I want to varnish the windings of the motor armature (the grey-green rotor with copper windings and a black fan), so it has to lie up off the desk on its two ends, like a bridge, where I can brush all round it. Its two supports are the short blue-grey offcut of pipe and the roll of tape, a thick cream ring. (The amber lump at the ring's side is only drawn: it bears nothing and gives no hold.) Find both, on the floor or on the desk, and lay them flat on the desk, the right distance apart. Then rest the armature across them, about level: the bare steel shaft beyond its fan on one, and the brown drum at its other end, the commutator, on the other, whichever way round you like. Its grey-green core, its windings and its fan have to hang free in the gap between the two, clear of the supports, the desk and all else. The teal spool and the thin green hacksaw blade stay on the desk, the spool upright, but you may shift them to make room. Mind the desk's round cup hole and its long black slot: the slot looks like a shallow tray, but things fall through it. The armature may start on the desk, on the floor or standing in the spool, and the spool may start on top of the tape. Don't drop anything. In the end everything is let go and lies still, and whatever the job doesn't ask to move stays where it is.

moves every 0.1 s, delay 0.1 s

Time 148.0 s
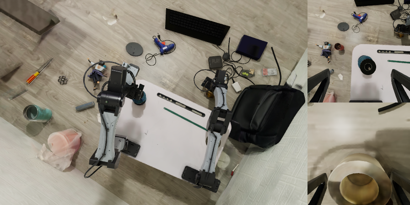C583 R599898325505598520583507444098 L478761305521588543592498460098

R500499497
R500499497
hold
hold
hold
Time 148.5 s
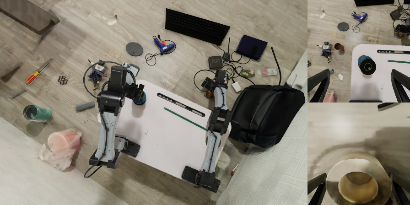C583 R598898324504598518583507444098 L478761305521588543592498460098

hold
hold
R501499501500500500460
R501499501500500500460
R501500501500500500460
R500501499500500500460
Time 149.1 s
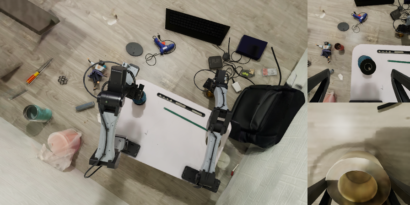C583 R598898325504598518583507444074 L478761305521588543592498460098

R500502499500500500460
R500501499500500500460
R500497499
R500493499
R500484499
R500475500
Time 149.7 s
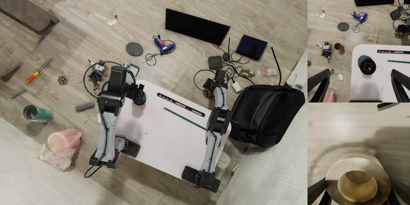C583 R598898324504598518583507444074 L478761305521588543592498460098

R500455500
R500435504
R499411507504499499490
R498394510506500499490
R493390503506500499490
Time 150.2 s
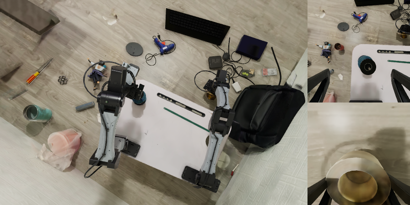C583 R597885319503599512582505444074 L478761305521588543592498460098

R488395495506500499490
R481405483504499499490
R477412474503500499490
R472419465
R470422460503501499490
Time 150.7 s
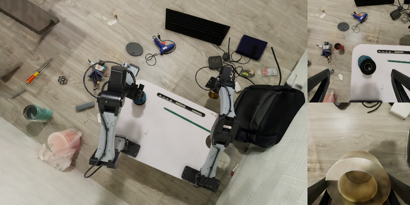C583 R591850314503599515583506445074 L478761305521588543592498460098

R467429453503501499490
R465436449503501499490
R462447442502501499490
R460456438502502498490
R458467434502502498490
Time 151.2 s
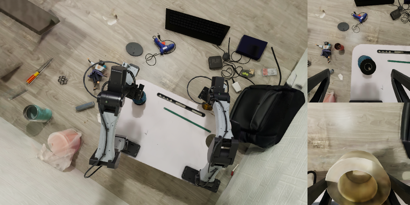C583 R575826294502599515584506446074 L478761305521588543592498460098

R458474432502503499490
R459484431502503499490
R460492431502504499490
R464502437502505499490
R469509444502506499490
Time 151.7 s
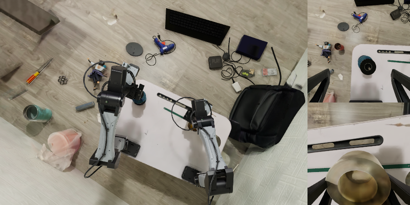C583 R554820267503599515585506448074 L478761305521588543592498460098

R480512461502506499490
R489511473502506499490
R498506486503505499490
R502501492503504498490
R504498497504503499490
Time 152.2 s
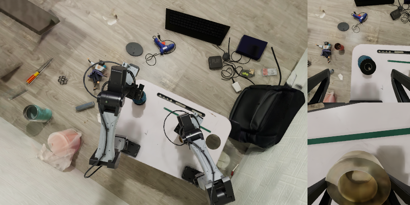C583 R545824253503599514584505446074 L478761305521588543592498460098

R504497498503502499490
R504497497503501499490
R504497497503501499490
R503498498
R502499499
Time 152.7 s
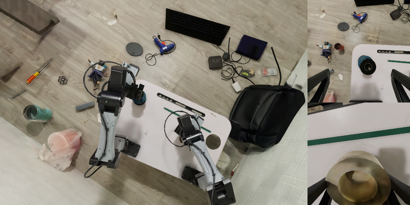C583 R546824253504599516583506444074 L478761305521588543592498460098

hold
hold
hold
hold
R498506495
R496512491
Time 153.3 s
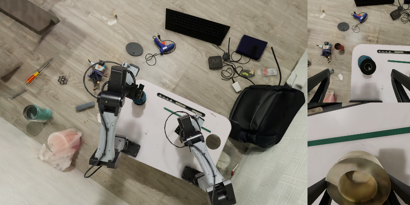C583 R546824253505598517583506444074 L478761305521588543592498460098

R497518490
R498520493
R500518497
R501516497
R502512497497500499490
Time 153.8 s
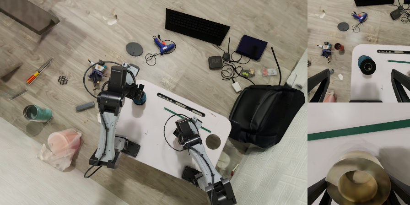C583 R545830251504598520583508445074 L478761305521588543592498460098

R502510496496500498490
R501507498497500498490
R501506498497500499490
R501507498
R501509499
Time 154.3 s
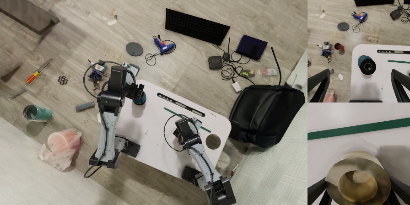C583 R545831250504598519583507445074 L478761305521588543592498460098

R501508499498500499525
R501506498498500499525
R502505498498500499520
R502505497
R501505497
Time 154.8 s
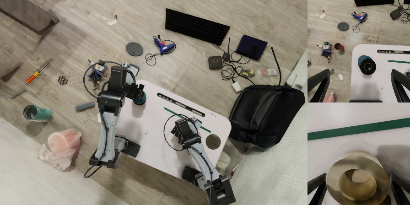C583 R545832251504598519583507444097 L478761305521588543592498460098

R501505497
R501504498
R501503499
hold
hold
hold
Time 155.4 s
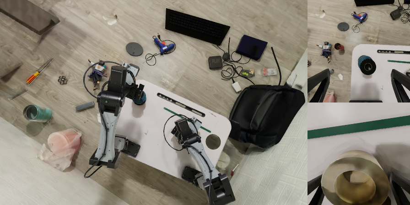C583 R545833250505598517583505444097 L478761305521588543592498460098

hold
R500496499 L493506499499498499500
R500492498 L485513498498496498500
R499484497 L472529496495490496500
R498475498 L463538493495486493500
R501460503504500502500 L458546490493481491500
R504448508507500502500 L459549490492478489500
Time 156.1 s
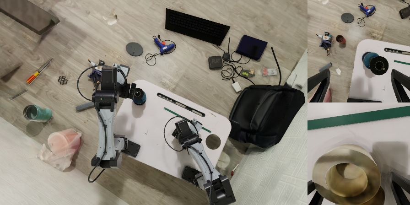C583 R546832246507599512583501444097 L467774305517591539597493475098

R519437512511498501500 L460552490491474488491
R534432514512497500500 L460553491490470487491
R546429515513494497500 L460553491489466487491
R549429515514491496500 L460555493488463487495
R551430513513488494500 L460559492486460487492
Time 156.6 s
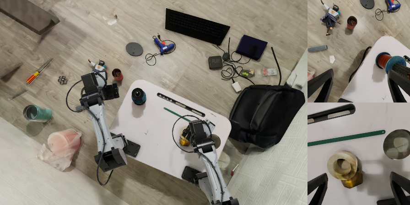C583 R559810247509598519581504442097 L447797302513594531597481516086

R552430510513487492500 L459560491486457488494
R552431509513486492500 L458560491486455490492
R551431508513485492500 L457560490486453491494
R550432507511485492500 L457561489485453493492
R548433507510484492500 L456561487485452494494
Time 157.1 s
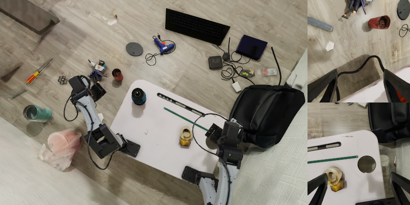C583 R584785249518593532584503445097 L428823301511597521570477567073

R543440507508485494500 L456561487486452495492
R538447507507485495500 L456561486486453497494
R525458507506487497500 L456561486487455498493
R516466506506488498500 L454560489489456500500
R504477505505490499500 L449556494491459503500
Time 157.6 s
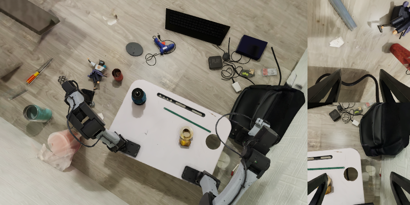C583 R604766250521590538588500452097 L412851297509599508521490597061

R499484504505493499500 L448555496492461504500
R495488502504494500500 L453550496493467504500
R496488501504496500500 L458546495494472504500
R496488501504497500500 L468533497496480504500
R497488501504497500500 L476524498498485503500
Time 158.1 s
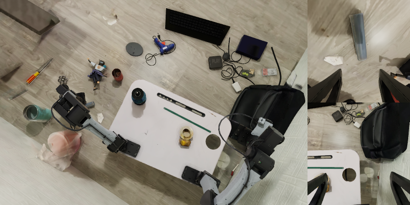C583 R605764251520589540590500456097 L396874296505600500480501598060

R497490501503498500500 L483512500499491503500
R498494500 L487505501499494503500
R499497500 L489501501499496503500
L490500501500496503500
L491501501500497502500
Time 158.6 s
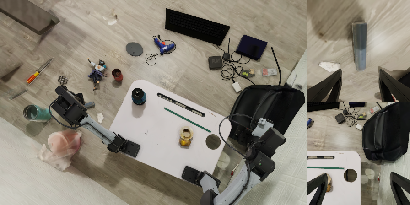C583 R604762251519588543591501458097 L393878295504600499473502596060

L492501500500497502500
L493501500
L495501499
L497500500
hold
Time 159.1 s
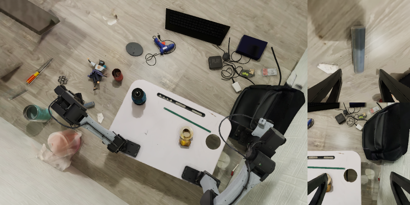C583 R604762251519588543591501459097 L391879295502600499470501595060

hold
hold
L502511500
L503522499
L508536497
L511544496
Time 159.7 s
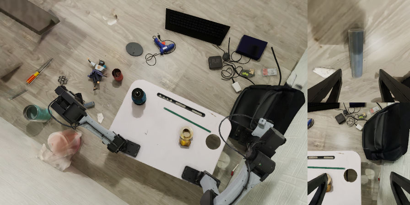C583 R604762251519588543591501459097 L390883296500600500470500595060

L509538497
L506529499
L502518502
L501512504
L502506503
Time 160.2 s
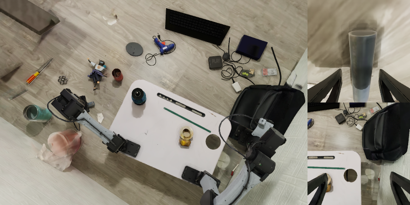C583 R604762251519588543591501459097 L392897294502600499469501595060

L503503501
L503501501
L503501502
L503501502
L503501502
L503500500
L502500500
L502500500
L502500500
L502500500
L502500500
hold
L502500500
L502500500
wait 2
L502500500500501500460
L502500500500501500460
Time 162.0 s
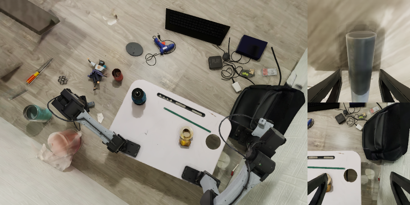C583 R604762251519588543591501459097 L392898295501600499469501595049

L501500499500501500462
L502500498499501499473
L501500498499501499473
L501500499500501500473
L500496500
L501492499
L502484499
L502476499500502500490
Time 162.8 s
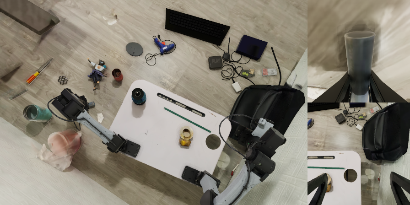C583 R604762251519588543591501459097 L393898294502600499470501595027

L505460501501505501490
L505446506503509503490
L512431507504514504490
L519424505504518504490
L527422501503522503490
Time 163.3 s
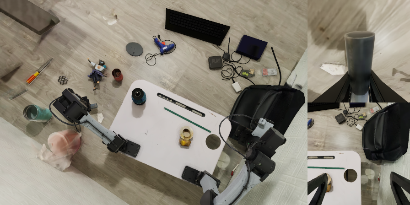C583 R604762251519588543591501459097 L401883291504600496479504598027

L530424500504525503490
L532427500504527503490
L534429499504529503490
L536430498504530503490
L537431497505532503490
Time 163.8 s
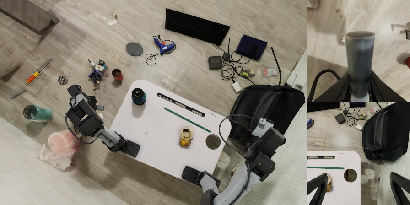C583 R604762251519588543591501459097 L417853287504600495512504599027

L538433497507533504490
L540435496507534505490
L543437495508534505490
L544438495509534505490
L544440495510534505490
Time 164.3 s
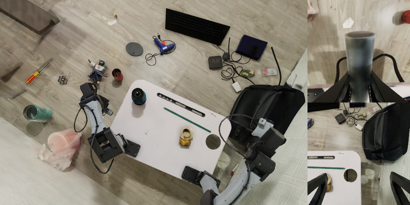C583 R604762251519588543591501459097 L437826283501600499554501584027

L545438497512534505490
L546436501514534504490
L548435501514533502490
L552439499512532500490
L555442498510530498490
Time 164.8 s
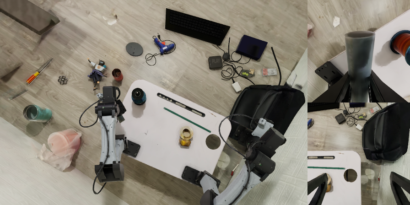C583 R604762251519588543591501459097 L459804277500600506588497547027

L560448495507528497490
L564453493505525496490
L569471490501522496490
L571485489499520497490
L563513488497518500490
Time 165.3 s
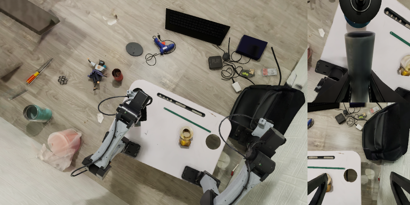C583 R604762251519588543591501459097 L487788272506600507600495498027

L555533491498517501490
L538553492497516503490
L523566491495516506490
L511564493495514506490
L505558494496514505490
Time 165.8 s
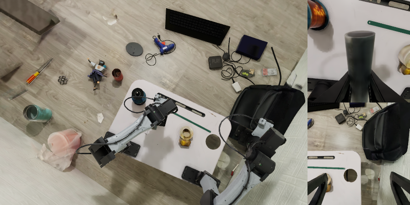C583 R604762251519588543591501459097 L507808268503600502596497472027

L501542496497512504490
L500530496498510503490
L501514498499506501490
L501505499499504500490
hold
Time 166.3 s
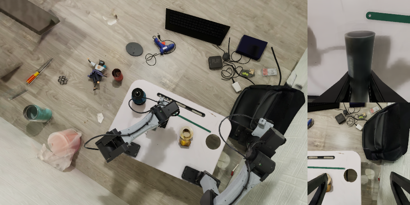C583 R604762251519588543591501459097 L507823267498600498592501461027

hold
hold
hold
L504505498
L507512495
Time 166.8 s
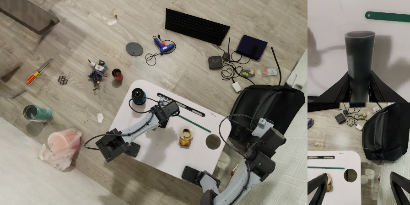C583 R604762251519588543591501459097 L508824267498600499591501459027

L505518493
L502521493
L500517496
L499514497499497501490
L499508498
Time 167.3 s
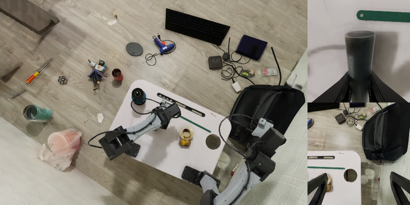C583 R604762251519588543591501459097 L510831266499600499590501457027

L499504498
L499501498
L500501498
L500502498
L500504499
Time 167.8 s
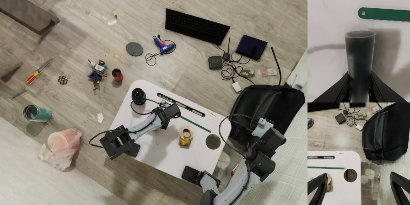C583 R604762251519588543591501459097 L509832266498600499591501459027

L500503499500499500533
L499502499500500500533
L499502499500500500526
hold
hold
